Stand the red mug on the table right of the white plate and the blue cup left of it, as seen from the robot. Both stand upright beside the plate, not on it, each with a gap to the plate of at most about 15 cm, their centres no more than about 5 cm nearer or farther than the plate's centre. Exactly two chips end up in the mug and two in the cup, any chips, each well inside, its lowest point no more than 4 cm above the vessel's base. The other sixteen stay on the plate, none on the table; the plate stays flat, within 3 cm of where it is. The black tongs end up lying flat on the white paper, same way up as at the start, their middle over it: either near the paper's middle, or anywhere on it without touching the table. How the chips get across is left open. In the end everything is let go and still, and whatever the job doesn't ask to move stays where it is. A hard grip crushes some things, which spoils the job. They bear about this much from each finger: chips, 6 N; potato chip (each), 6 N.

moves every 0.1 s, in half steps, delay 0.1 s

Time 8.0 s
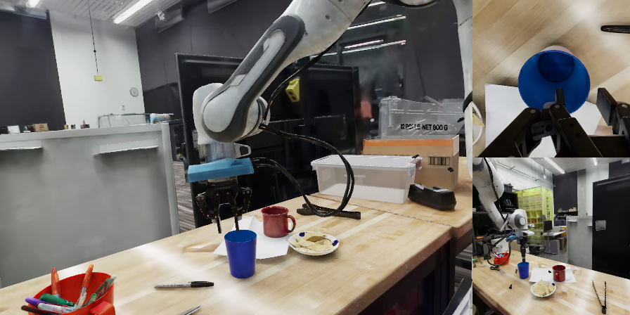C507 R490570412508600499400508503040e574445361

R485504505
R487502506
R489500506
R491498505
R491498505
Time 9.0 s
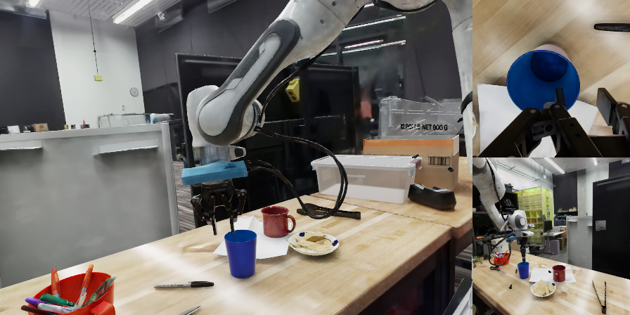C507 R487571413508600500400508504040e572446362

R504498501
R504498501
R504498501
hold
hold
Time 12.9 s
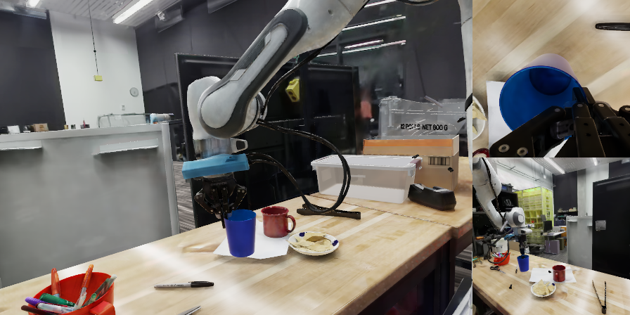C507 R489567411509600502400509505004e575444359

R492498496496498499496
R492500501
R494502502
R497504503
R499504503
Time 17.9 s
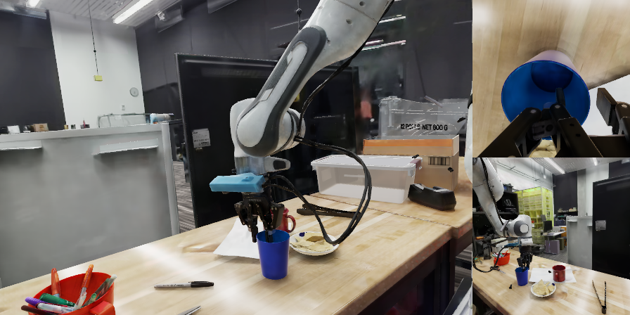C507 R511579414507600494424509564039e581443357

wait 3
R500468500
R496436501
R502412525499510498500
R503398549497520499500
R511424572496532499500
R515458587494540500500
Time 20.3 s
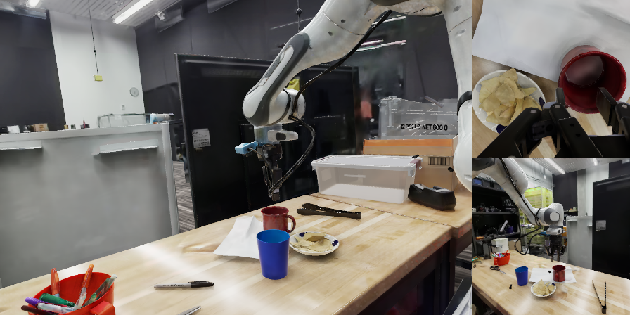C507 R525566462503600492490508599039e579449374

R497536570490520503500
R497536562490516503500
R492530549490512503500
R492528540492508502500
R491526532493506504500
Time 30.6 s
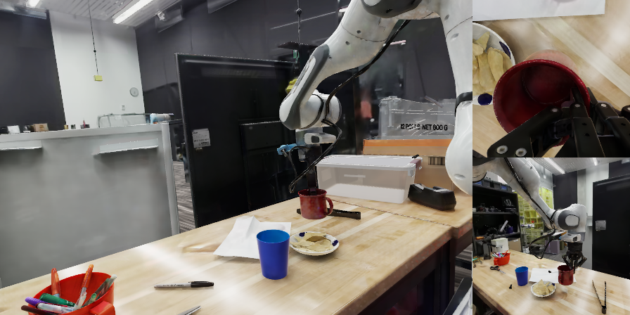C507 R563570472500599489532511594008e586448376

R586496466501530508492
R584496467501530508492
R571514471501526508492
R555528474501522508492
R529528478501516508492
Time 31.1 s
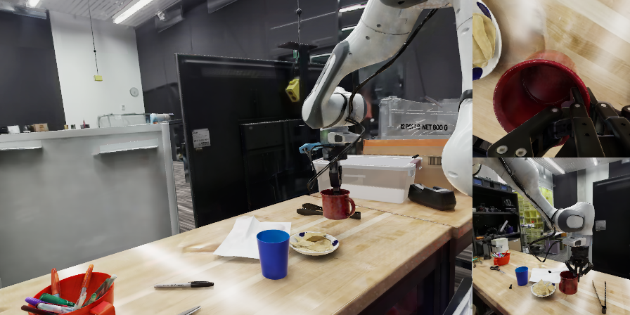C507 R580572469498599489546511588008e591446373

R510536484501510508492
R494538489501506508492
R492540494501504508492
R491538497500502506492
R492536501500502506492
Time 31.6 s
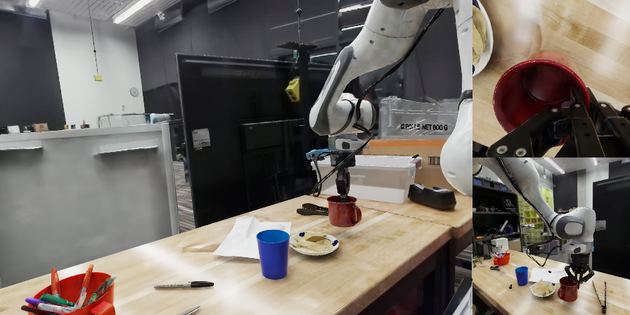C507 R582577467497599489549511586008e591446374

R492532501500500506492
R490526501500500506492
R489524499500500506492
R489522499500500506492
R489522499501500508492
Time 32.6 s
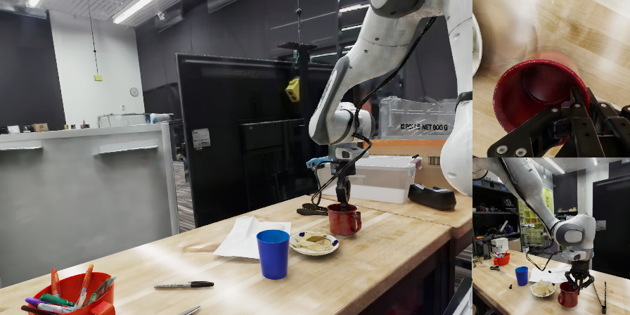C507 R582583467497599489551511586008e590448377

R491506499500498506532
R491506499500498506532
R494506500500498506531
R497506499501500504522
R502506499501500502512
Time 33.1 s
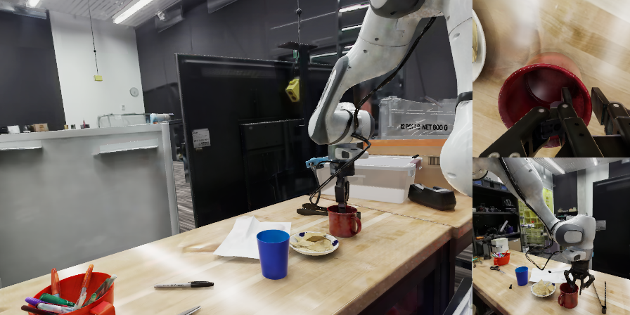C507 R581583467495599489550512586037e590448378

R501506497
R501506497
hold
hold
hold
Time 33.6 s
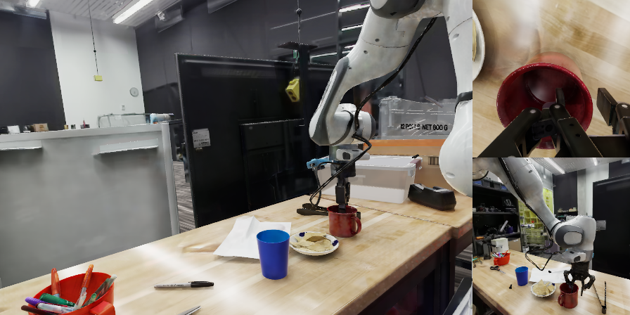C507 R581584466494599489549512586040e590448377

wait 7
R501466504
R502434508
R507400521504502507528
R513376527508502512528
R518400536518506524526
R517434541523506533516
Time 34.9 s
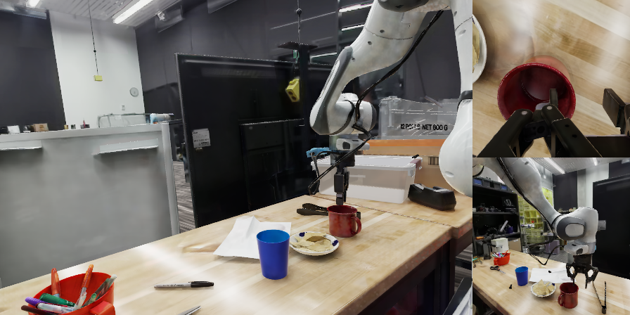C507 R581572472489599496550509586062e592446374

R517472545529508537506
R518498549531508538500
R516510550533508538500
R515512552533506538500
R513516559535506537500
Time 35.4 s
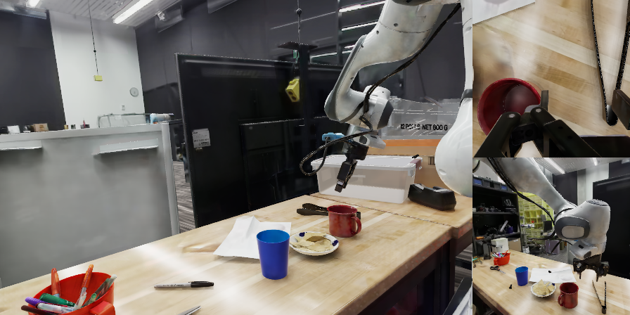C507 R584568482463591517553506584068e596446373

R512520563535506537500
R509538562529506531500
R509548560522504522500
R503552556516502518500
R495546550511500515500
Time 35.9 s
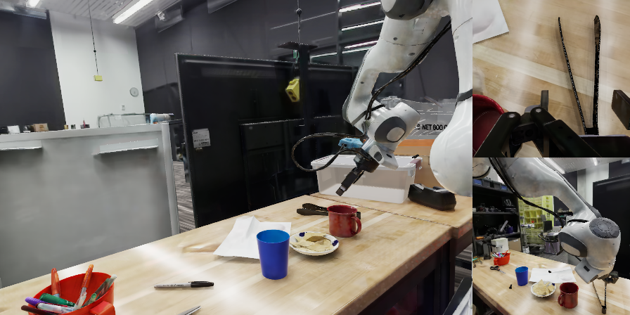C507 R587574491449578536558500582068e596449380

R492532540508498512500
R492524534506498511500
R493518530505496509500
R494514527505496509500
R493514525505498509500
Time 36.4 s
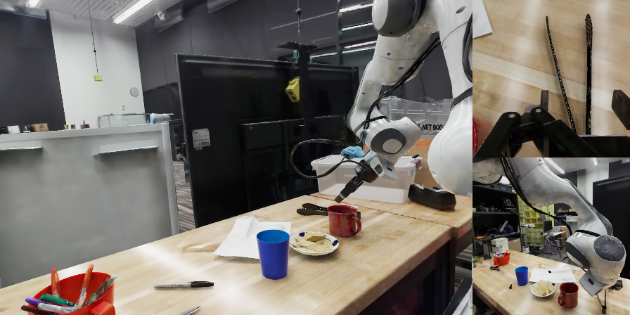C507 R587580495446575539558499582068e596453387

R493514523503498510500
R492514521503498510500
R494514521502498508500
R493510519502498508500
R492504515502496506500
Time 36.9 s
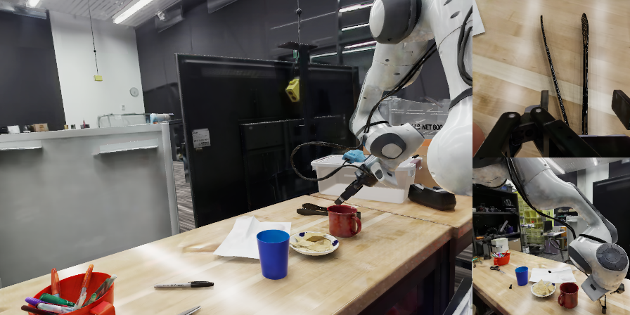C507 R588583497445573541559499581068e597455390

R492500513502496506500
R491496511502496506500
R491496511502498506500
R490496509
R494498508
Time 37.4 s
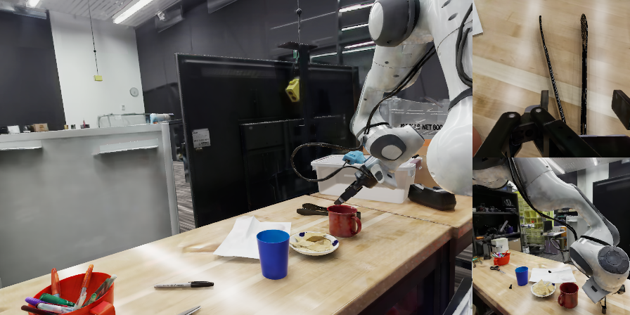C507 R587584498443572541558499581068e597456391

R496500506
hold
hold
hold
hold
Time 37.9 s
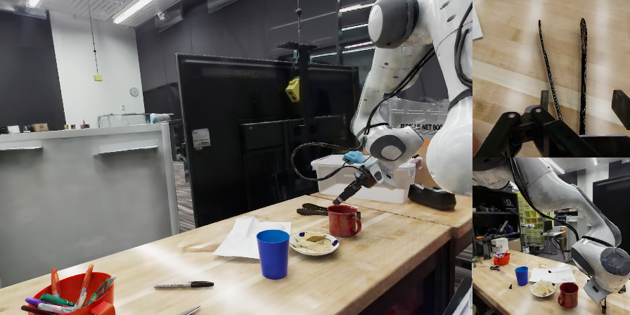C507 R587584499442571541558500582068e597457392

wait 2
R499504498504498507500
R499512496509498514500
R501522496516496524500
R504532492520496529500
R504538492521494533500
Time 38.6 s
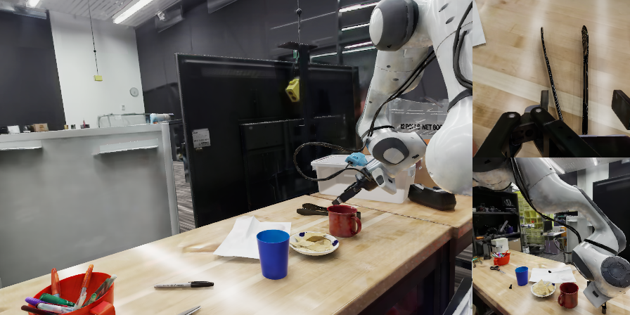C507 R586585499434561544556500583068e600459394

R504538492521494533500
R501528496516496524500
R498524501511498515500
R492520502507498510500
R488516502504498507500
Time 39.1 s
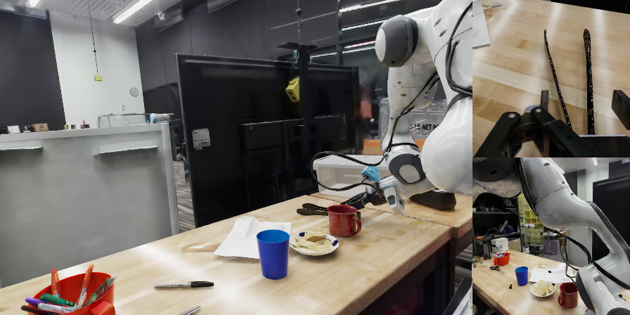C507 R587590497425544549555500584068e605465400

R490518501
R496522499
R497522499
R499516498
R499512496
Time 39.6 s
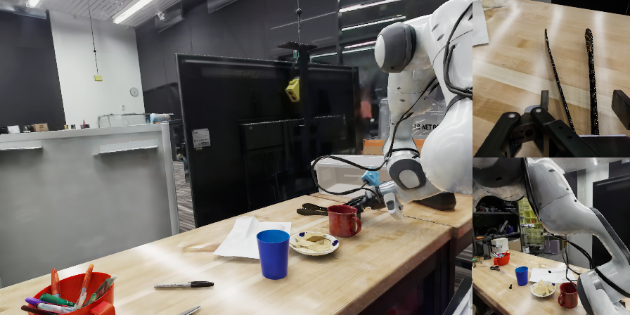C507 R586592498424542550554499584068e606467402

R497508497
R497506497
R497504497498498501460
R499504496498498501460
R499506496498498501460
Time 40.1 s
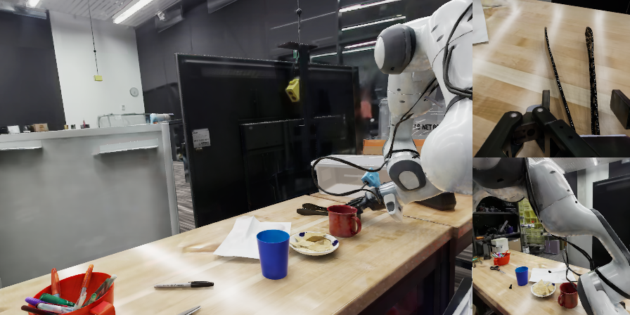C507 R586593498424542550554499584055e606468403

R499504496498498501468
R499504496498498501479
R499502498498500501489
hold
hold
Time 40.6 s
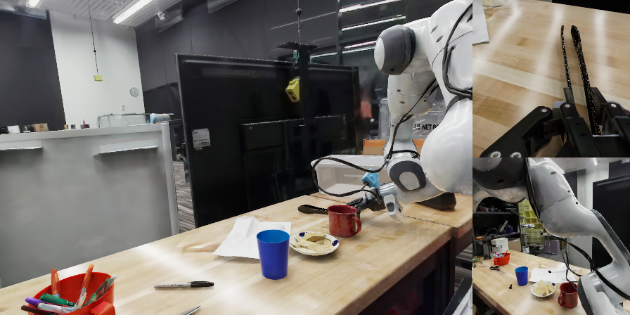C507 R586593498424542549554500584023e606468403

hold
hold
hold
hold
hold
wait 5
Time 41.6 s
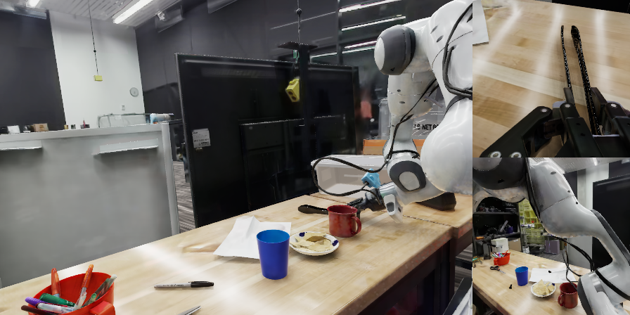C507 R586593498424542549554500584023e606468402

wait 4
R499472498
R499442498
R500396494501498496500
R501354491502498493500
R500344466500494479500
R496348440498490469500
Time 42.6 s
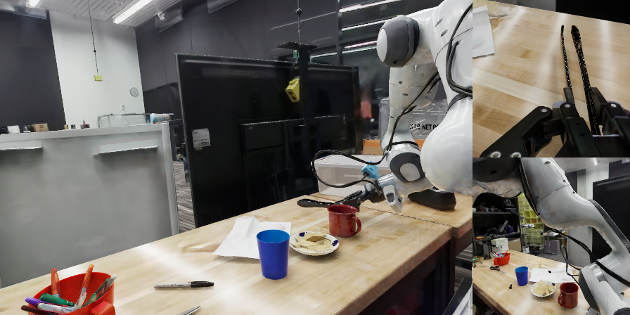C507 R586581498423545546551500586023e605462396

R486372418497486459500
R477394409497484457500
R471412402498482454500
R468422401498482454500
R466428402498482454500
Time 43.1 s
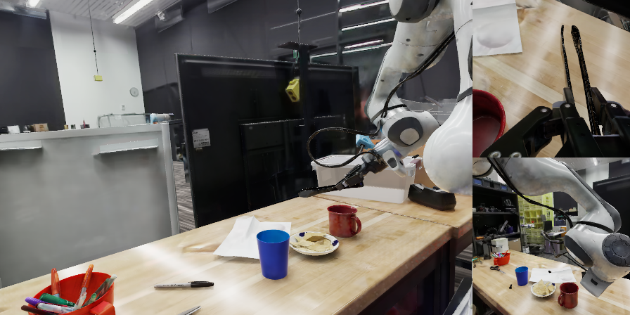C507 R585565488433565536539490591023e601448377

R463428403499482456500
R456428403499482456500
R452430402499482458500
R447434401499480458500
R447438401499480458500
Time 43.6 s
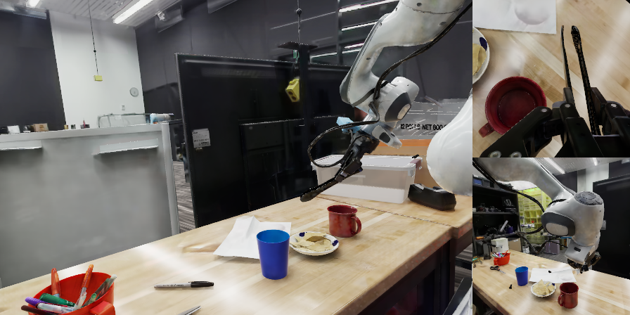C507 R578554473454586524520483597023e599441355

R461454424499488471500
R461458424500488473500
R460462422498486469500
R468472434498490475500
R462468426498488473500
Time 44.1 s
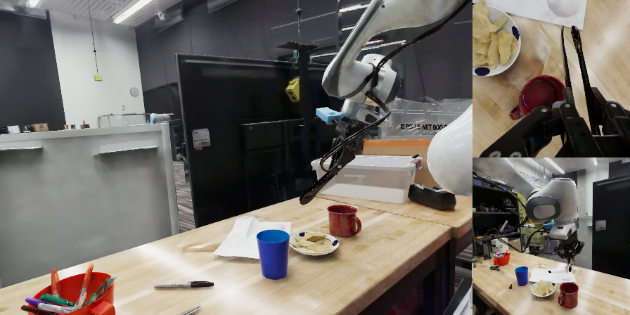C507 R570547462473594520505481598023e597439341

R461466418495486470500
R472472427494488475500
R465474423493486471510
R459478419493484466510
R452490417492482461508
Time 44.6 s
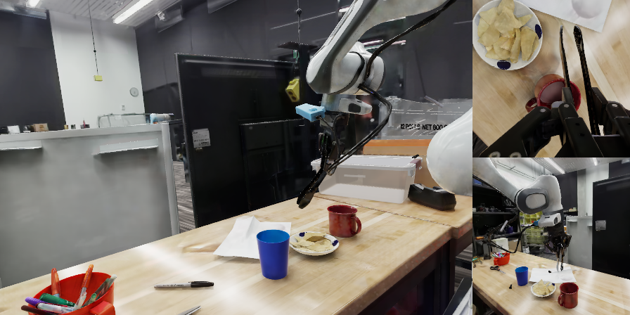C507 R562542452490598517492482598034e594440332

R444496417492480456500
R444506423492480454500
R447512433492482456500
R464508453492488469500
R469510462491490473500
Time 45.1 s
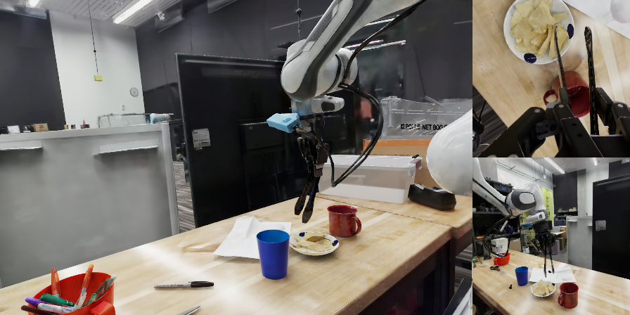C507 R551544440516597516476488596033e590441328

R474512471490490476500
R472514473489492478500
R473514475489492480500
R479510480491494484500
R484508482491496486500
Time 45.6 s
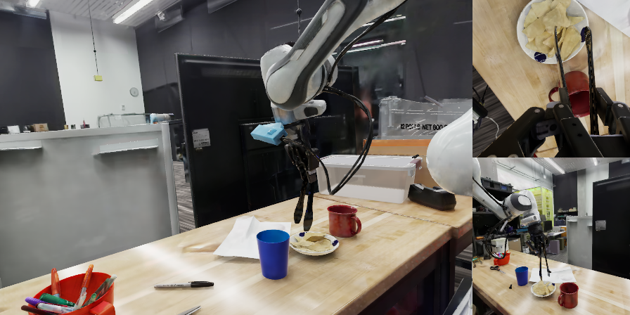C507 R546547436528595516469493595033e588441330

R486506481490498488500
R488506481490498488500
R488506481491498490500
R488506481493498490500
R491504484493498490500
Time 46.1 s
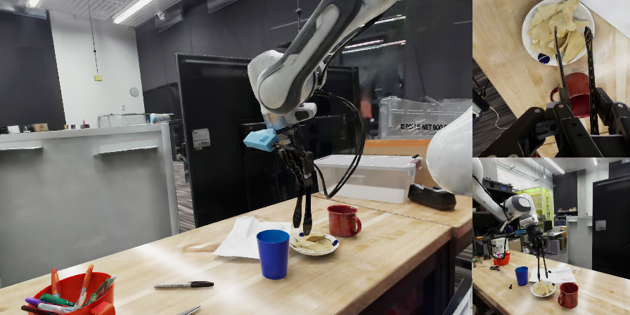C507 R543548434532593516466496594033e587440333

R496500487491498492500
R498498488492500496500
R501498491493502498500
R503498491493502498500
R503498489493500498500
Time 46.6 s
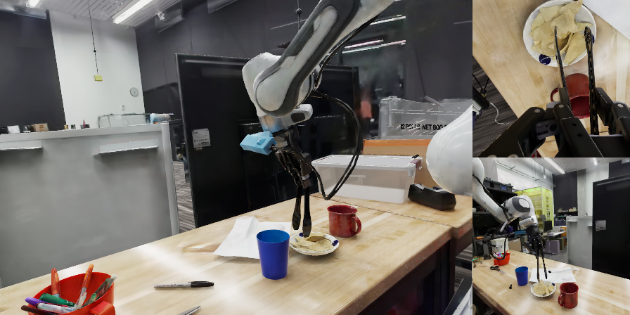C507 R542549433535592516465497594033e586440335

R501498491493500498500
R498498492
R496500495
R496500495
R496502495
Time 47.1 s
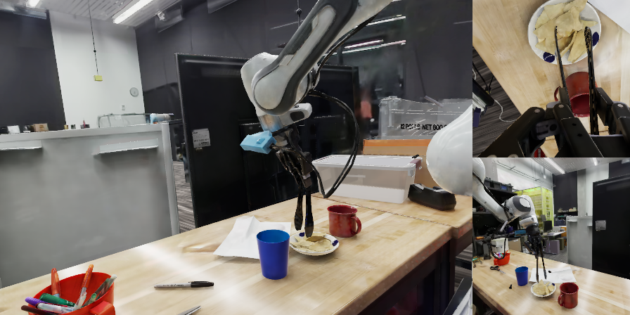C507 R543548433536592514466500594033e586440336

R498500494
R499500496
R499500496
hold
hold
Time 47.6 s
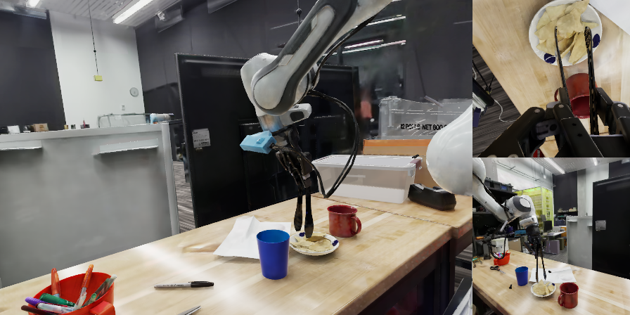C507 R542549432536592513465501594033e586440336

hold
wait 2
R502510499501504497500
R501518502500506494500
R501526502499508492500
R499526504499508492500
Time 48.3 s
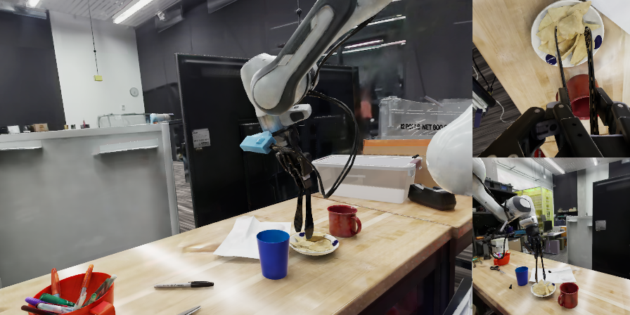C507 R542550431537592511466502594033e586440337

R501524510502506493500
R503522516502506493500
R504518518504504494500
R504518518504504494500
R503520516505502496500
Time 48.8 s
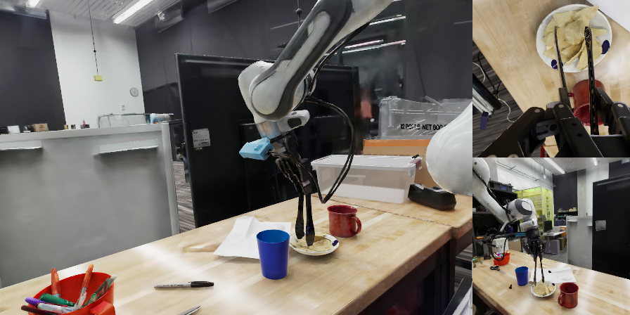C507 R542553431538592508468505595033e585440340

R503518516507502496500
R501514516507502496500
R501510516507502496500
R501508516508502498500
R502506518508502498500
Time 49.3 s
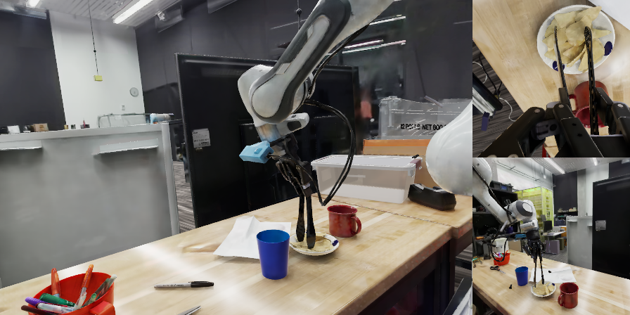C507 R542555430539592507469506595033e585440342

R502506518508502498500
R499506515506500498500
R495506512
R496506508
R497502503
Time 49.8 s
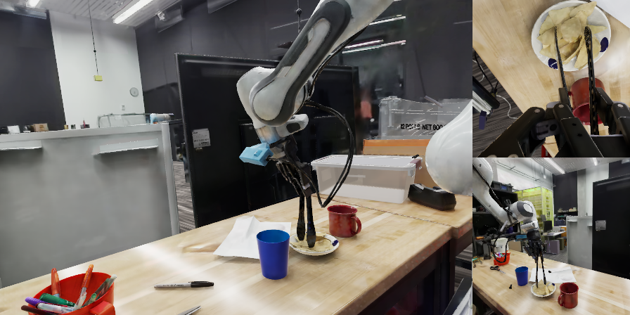C507 R543555432540591510469503595033e585440343

hold
hold
hold
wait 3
R502500499500500500495
R502500499500500500495
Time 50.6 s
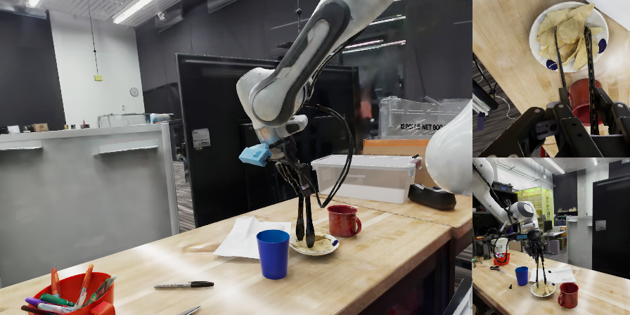C507 R542556433540591510469503595033e585440344

R502500499500500500495
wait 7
R502492499
R502484499
R502470499
R501456497
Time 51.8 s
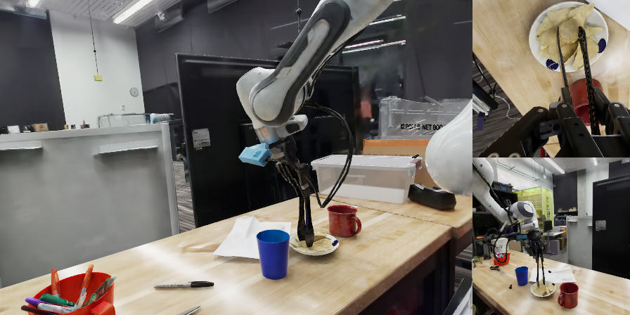C507 R542555433540591511469502595028e585440343

R501446496
R501444491
R502456487
R500470485494500500500
R499484484492500501500
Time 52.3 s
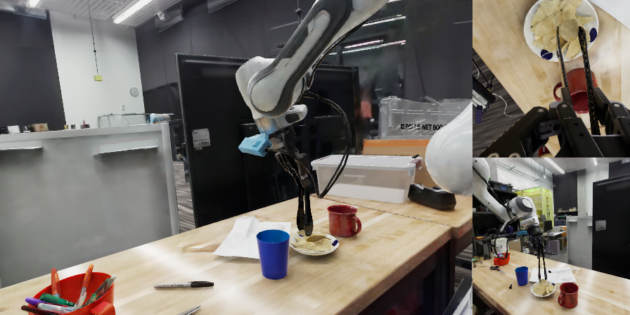C507 R543548435540591514469499595028e585440340

R498490482492500501500
R498492482492500501500
R498492482492500501500
R498492486494500500500
R497494490
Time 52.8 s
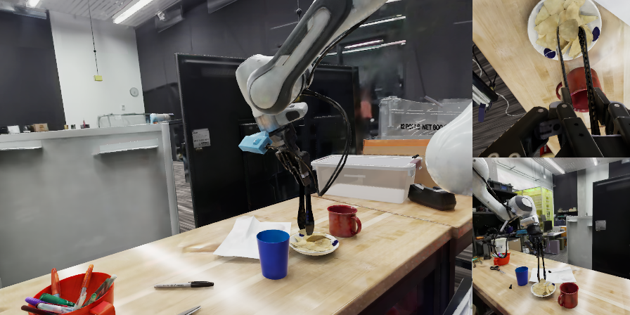C507 R543547433540591511469502595028e585440339

R498496494
hold
hold
hold
hold
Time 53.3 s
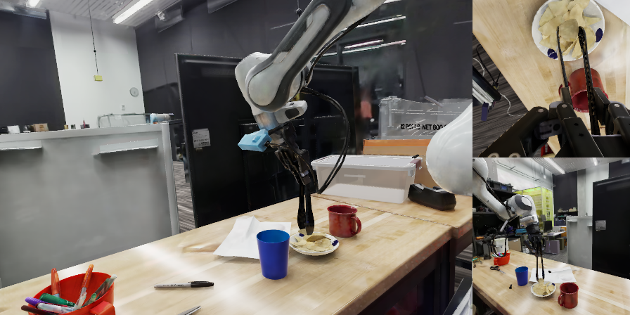C507 R542547432540591510469503595028e586440338

R519486515499498503500
R536472526499496504500
R563452545498494507500
R579436557501492508500
R582438560501492508500
R580444558501492508500
